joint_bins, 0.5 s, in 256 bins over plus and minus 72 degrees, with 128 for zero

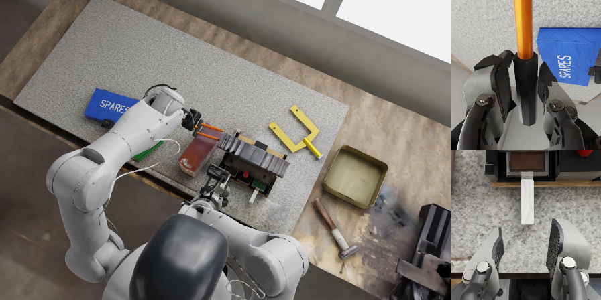R joints -122 100 149 -117 138 44 -43, 348 44 65, 64 0 -77, 0 -100 0, 42. L joints 109 82 -95 -93 10 -44 -23, 495 345 161, 28 38 -88, -96 9 -27, 21. Camera 156 -79 1262, 26 14 -96, 46 -89 0

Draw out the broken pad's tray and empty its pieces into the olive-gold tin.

128 128 128 128 128 128 128 88 128 128 127 128 131 127 129 0
